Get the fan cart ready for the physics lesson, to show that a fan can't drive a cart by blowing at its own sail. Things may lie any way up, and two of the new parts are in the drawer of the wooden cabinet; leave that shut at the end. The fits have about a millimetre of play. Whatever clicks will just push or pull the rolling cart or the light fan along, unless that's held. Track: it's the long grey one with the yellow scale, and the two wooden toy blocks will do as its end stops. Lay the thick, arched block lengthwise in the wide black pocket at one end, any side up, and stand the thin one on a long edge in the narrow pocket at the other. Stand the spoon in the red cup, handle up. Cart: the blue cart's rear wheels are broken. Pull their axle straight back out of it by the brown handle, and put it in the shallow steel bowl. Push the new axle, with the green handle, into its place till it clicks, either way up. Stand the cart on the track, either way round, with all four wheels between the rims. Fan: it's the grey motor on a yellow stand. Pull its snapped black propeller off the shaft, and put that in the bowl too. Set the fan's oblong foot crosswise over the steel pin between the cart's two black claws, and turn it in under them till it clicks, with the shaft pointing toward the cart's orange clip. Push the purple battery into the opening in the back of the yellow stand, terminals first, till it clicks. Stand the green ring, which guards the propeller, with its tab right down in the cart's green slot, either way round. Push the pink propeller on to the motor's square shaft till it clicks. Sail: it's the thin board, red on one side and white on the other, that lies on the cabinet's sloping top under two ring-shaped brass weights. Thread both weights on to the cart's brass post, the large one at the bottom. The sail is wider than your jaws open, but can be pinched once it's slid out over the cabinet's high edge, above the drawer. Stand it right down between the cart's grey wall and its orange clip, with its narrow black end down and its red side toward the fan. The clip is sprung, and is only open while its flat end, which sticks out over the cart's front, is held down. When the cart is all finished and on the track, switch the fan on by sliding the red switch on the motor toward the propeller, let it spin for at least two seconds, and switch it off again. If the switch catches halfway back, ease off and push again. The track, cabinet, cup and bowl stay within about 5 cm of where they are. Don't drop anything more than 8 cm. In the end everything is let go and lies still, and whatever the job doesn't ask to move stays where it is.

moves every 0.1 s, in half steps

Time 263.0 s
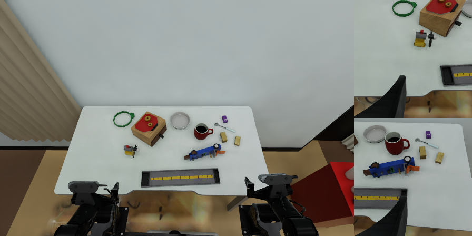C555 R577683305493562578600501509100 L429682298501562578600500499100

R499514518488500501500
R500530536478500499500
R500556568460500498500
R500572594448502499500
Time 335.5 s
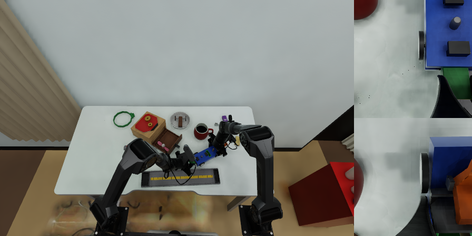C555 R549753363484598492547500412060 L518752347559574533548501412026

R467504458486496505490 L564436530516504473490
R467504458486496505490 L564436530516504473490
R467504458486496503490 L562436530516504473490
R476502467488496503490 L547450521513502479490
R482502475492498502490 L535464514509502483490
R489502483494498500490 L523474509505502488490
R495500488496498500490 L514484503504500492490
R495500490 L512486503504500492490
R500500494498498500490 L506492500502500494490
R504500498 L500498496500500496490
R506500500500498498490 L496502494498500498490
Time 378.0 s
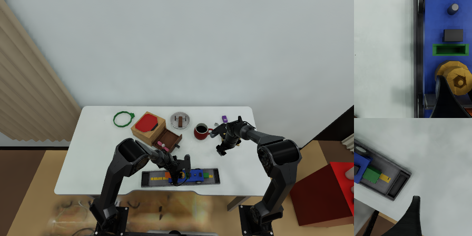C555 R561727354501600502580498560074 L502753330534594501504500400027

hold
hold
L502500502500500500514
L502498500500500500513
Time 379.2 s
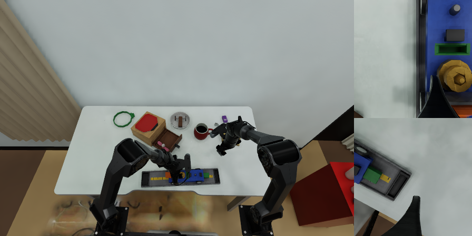C555 R561727354501600502580498560074 L503751331534594503504502400038

L472448498498492498500
L452456503494472500500
L438468510492456500500
L427482518486444503510
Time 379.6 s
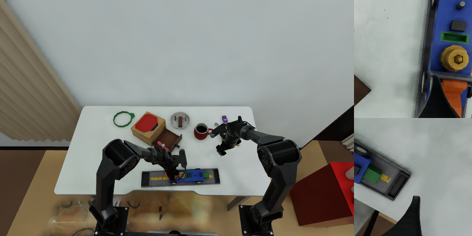C555 R561727354501600502580498560074 L496744333534594507520500402041

L421492527482440503510
L418496531480434503500
L418496529478432501500
L417498525474426502500
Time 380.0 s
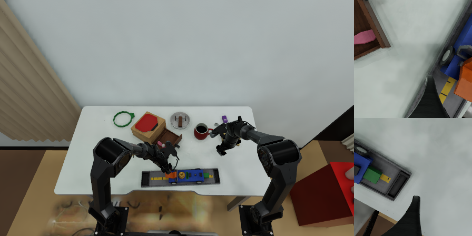C555 R561727354501600502580498560074 L484743341530595510555492417048

L419498523472422502500
L419498523472418502500
L421494527474416502500
L422492533476412503500
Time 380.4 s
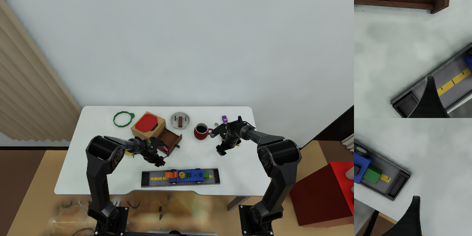C555 R561727354501600502580498560074 L470743345524597509587483453048

L424492535476410505500
L422492535478408505500
L422494533478406507500
L420496533481406509500
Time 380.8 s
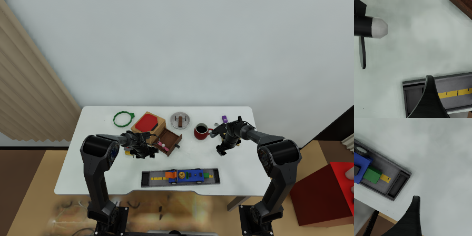C555 R561727354501600502580498560074 L458741352516598509599484505048

L420498531483406511500
L420500529485408511500
L420500529487408513500
L420500529489410515500
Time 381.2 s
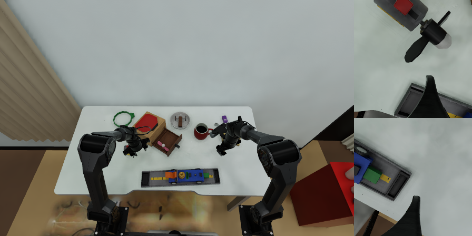C555 R561727354501600502580498560074 L447741358507599508586490550048

L418500529493412514500
L420500529497416514500
L422500529499418516500
L431500522499426516500
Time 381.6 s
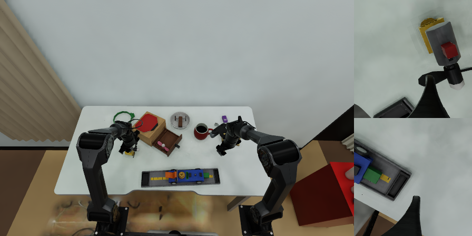C555 R561727354501600502580498560074 L434740364495600507554497584048

L439500518499434516500
L456502509501446514500
L468502504501454512500
L480502499498470508500
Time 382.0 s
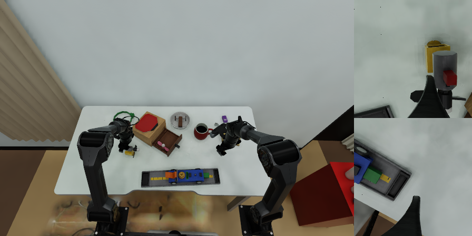C555 R561727354501600502580498560074 L427740367485599506523498597048

L488502495498484504500
L494502492496494502500
L496502492
L496502492
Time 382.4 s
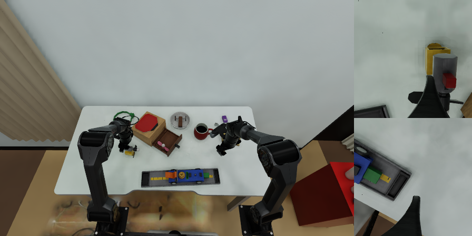C555 R561727354501600502580498560074 L426740367484599505517498599048

L496502494
L496502494
L496502494
L496502496
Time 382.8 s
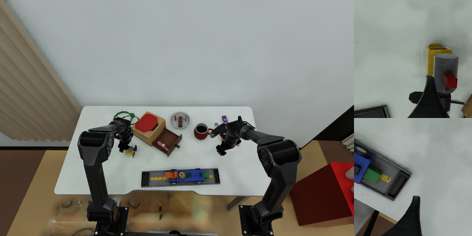C555 R561727354501600502580498560074 L426740367483599504517499599048

L496502496
L496502496
L496502496
L496502496
L496502496
L498500496
L498500498
hold
R518496493502510500500 L496512498
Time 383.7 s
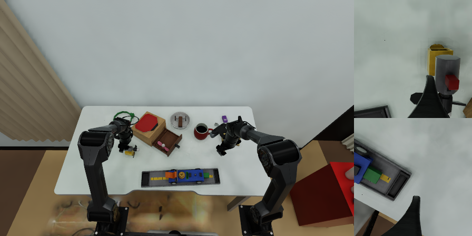C555 R561727354501600502580498560074 L425740367483598503517500599048

R533492486502518502500 L494524500
R568482472506536504500 L492538502
R592476462508550506500 L492544504
R602474460510556505500 L494540506
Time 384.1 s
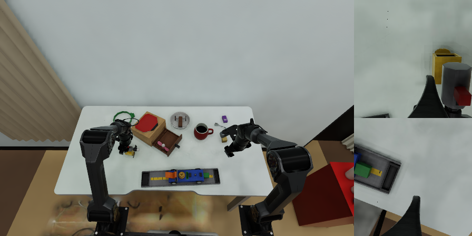C555 R573724349501600504591498542074 L424746366482598501516501599048

R598474460510556507500 L496534506
R582478467510548505500 L498524504
R569482474508540506500 L498516502
R545488483506528504500 L498508502
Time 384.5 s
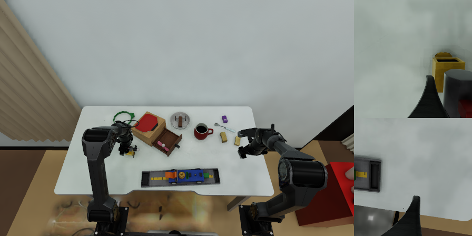C555 R585721344500600508598498519074 L424750367482598502516501599048

R529492488506518504500 L500504502
R514498493504510502500 L500504502502498500460
R506500496 L500504500502498500460
L500502502502500500467
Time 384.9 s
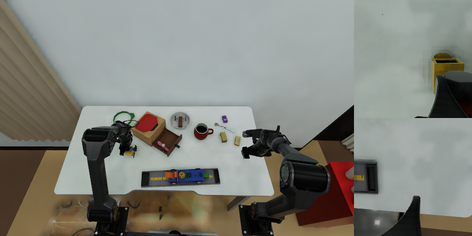C555 R589720342500600509599499511074 L423750367482598502516501599028

L502502502502500500473
L502500500502500500473
L502500502502500498473
L502488500
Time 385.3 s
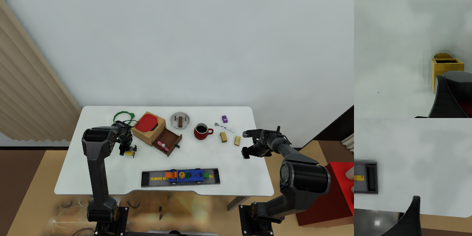C555 R589720342500600510599499511074 L423750367482598502515501599028

L502474500
L518456495502508500490
L533440488502514500490
L572442472500528498490
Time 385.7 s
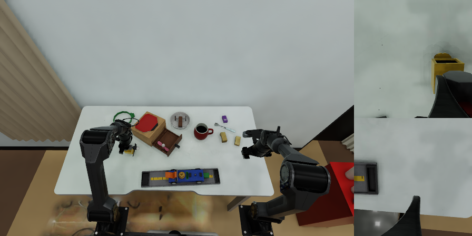C555 R589720342500599510599499510074 L425744367482598504520499598028

L610452459498542498490
L633460450498550498490
L639464448500554498490
L637464448500554498490
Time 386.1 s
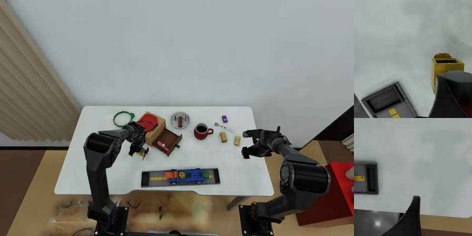C555 R589720342500599510599499510074 L446738360484598509545500589028

L633462448500554500490
L633462446500554500490
L633462446500554500490
L631462448500554500490
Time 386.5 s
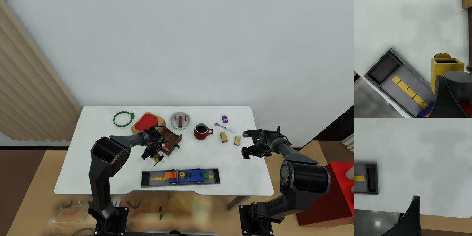C555 R589720342500599510599499510074 L468733352486598512570501571028

L635460452500554498490
L637464454500556498490
L637472452500556498490
L637490448500554498490
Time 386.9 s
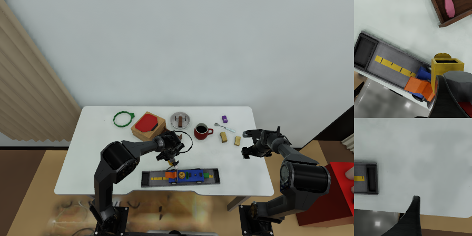C555 R589720342500599510599499510074 L490728346491598517589500546028

L635502446498554498490
L637514446498554498490
L637520446498554498490
L617534453498546498490
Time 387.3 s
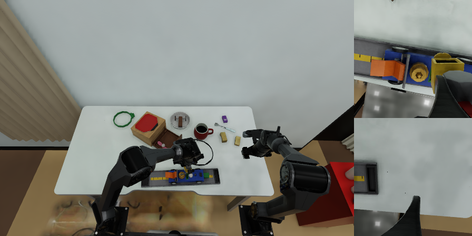C555 R589720342500599510599499510074 L512731338497598518598500518028

L596544460498538500490
L557532475498524500490
L529512486500512498490
L516498493500506496490
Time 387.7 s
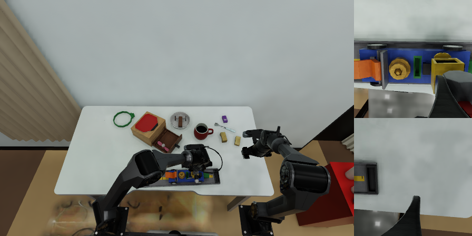C555 R589720342500599510599499510074 L520737335497598518600502506028

L514492495500504494490
L514492493500504494490
L514492495
L512492495
L512492493
L512492495
L512492495
L512492493
L512492493
L512492495
L512492495
L512492495
L512492493
L512492493
L512492495
L512492495
L512492495
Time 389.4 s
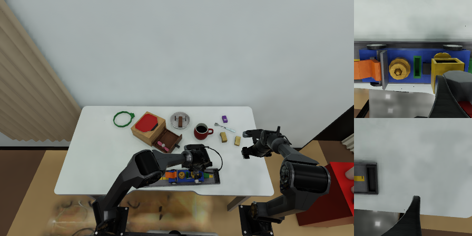C555 R589720342500599510599499510074 L520737334497598517600502505028

L510492495
L512492495
L510492495
L508492498
L508494498
L508500498
L510504495
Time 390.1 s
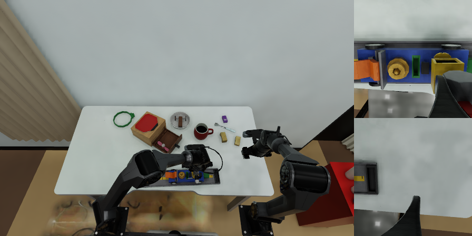C555 R589720342500599510599499510074 L521737334498598517600501504028

L508510496
L506510496
L504510496498502500490
L502508494
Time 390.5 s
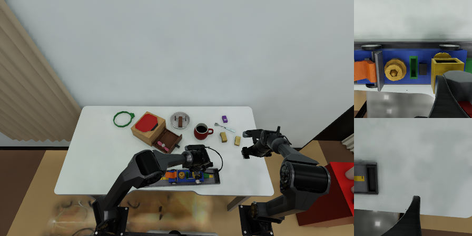C555 R589720342500599510599499510074 L521738334499598517600501504028

L502504494
L504502496
L504500498
L504500498
L504500498
L504502498
L506500498
L504500498
L504500498
L504500498
L504500498
hold
L502502498
L502500498
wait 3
L500506498
L500510498
